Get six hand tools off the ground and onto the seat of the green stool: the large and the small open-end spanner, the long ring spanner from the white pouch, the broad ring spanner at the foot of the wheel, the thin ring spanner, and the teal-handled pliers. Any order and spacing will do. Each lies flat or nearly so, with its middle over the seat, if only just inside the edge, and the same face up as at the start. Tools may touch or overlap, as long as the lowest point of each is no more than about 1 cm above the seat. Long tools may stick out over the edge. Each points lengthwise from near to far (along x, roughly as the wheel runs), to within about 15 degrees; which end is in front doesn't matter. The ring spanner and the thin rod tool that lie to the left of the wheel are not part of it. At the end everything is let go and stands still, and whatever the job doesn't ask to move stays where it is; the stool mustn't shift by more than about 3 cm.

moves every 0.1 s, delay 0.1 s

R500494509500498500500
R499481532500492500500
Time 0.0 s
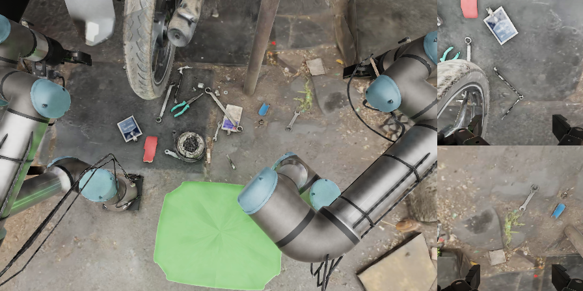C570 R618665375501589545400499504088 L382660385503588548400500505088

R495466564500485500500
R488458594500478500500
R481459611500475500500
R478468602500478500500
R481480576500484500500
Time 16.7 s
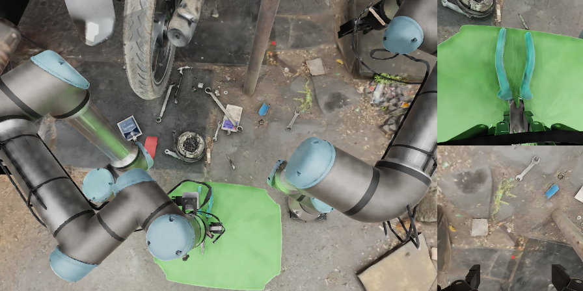C570 R612652410489589543403499477088 L490688254514599509599486499020

L500515501
L500515501
L500513501
L500512501
L500508501500500501516
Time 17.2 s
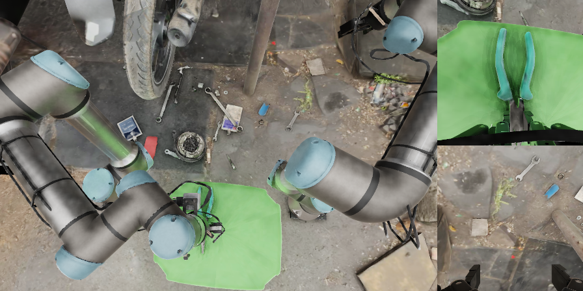C570 R612652410489589543403499477088 L490692254514599509599486499020

L500506500500500501516
L500504500500500501516
L500503500500500501516
L500501500500500500508
L500498500
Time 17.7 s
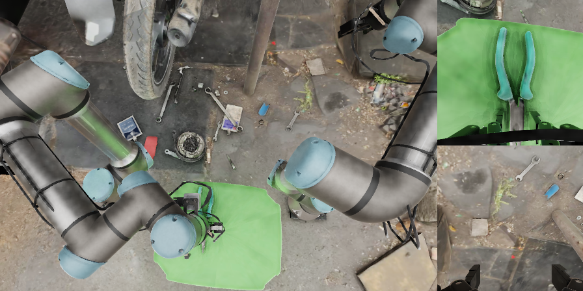C570 R612652410489589543403499477088 L491693254514599509599486500036

L500492500
L500486500
L500480500
L500478500
L500483500
L500488500
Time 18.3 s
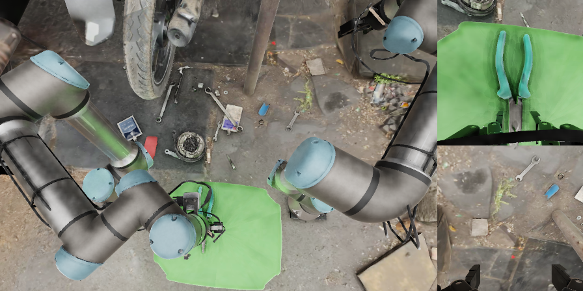C570 R612652410489590543403499477088 L491690254514599509599486500036

L500492500
L500495500
L500497500
L500498500
hold
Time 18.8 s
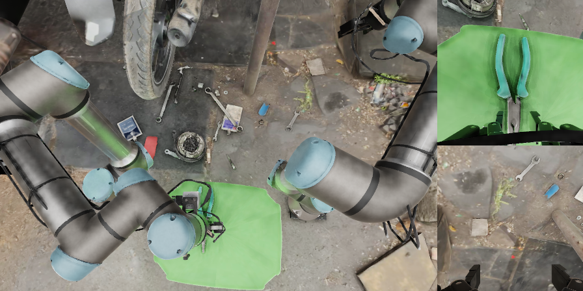C570 R612652410489590543403499477088 L491687254514599509599486500036

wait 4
L504497512498495497500
L511489541494482490500
L516479581489465481500
L516471616485450472500
L511475601487457476500
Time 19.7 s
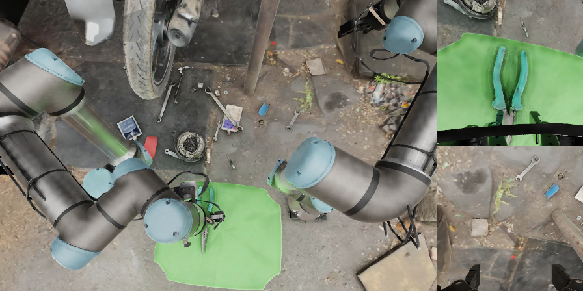C570 R612652410489590543403499477088 L493685263520598507597479513036

L504474606486454475500
L498478587489462479500
L497485564492472485500
L497490541495482490500
L498495523497490494500
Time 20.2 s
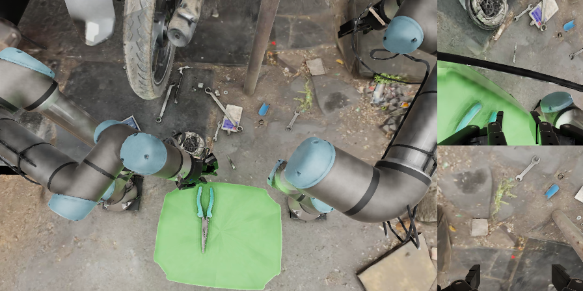C570 R612652410489590543403499477088 L495677291540591508575462555036

L499498511499495497500
L499500506
L499501503
hold
hold
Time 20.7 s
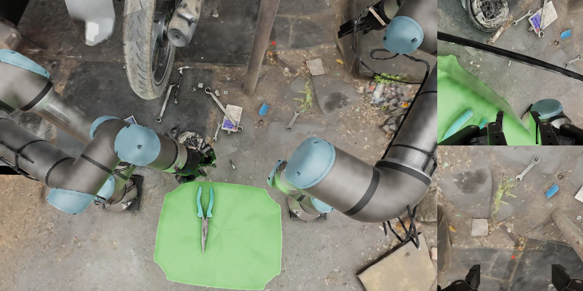C570 R612652410489590543403499477088 L494676295543590509569460560036

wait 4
L502502501499499500500
L506509507499495499500
L513519518498487498500
L519533532498478497500
L523546549497469495500
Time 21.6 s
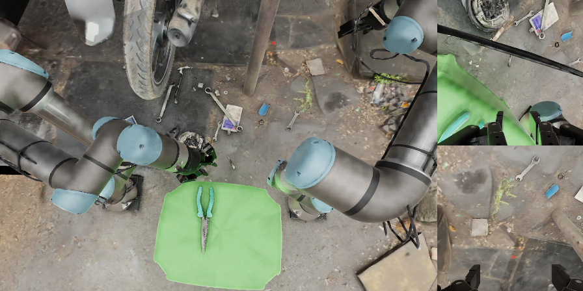C570 R612652410489590543403499477088 L495678297543589510566460563036

L523559566496460492500
L519571582496452490500
L511581598495446488500
L505564580496457490500
L493569589496453488500
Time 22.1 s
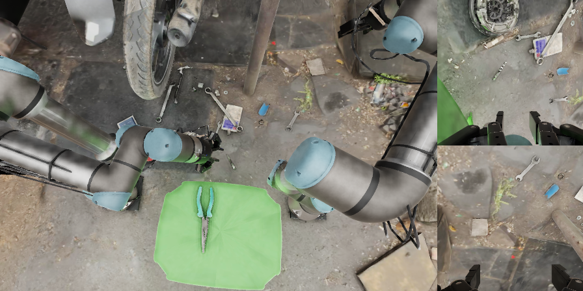C570 R612652410489590543403499477088 L502696317543587525531459586036

L478572598497450486500
L461580611497443483500
L464564590498454486500
L448565593498451485500
L432564594499449483500
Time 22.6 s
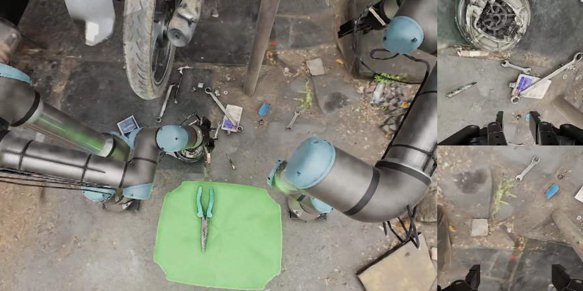C570 R612652410489590543403499477088 L496718346537582543479462590036

L442550573500460486500
L427550576500456484500
L414548573501455483500
L400547572502452481500
L418536555502462485500
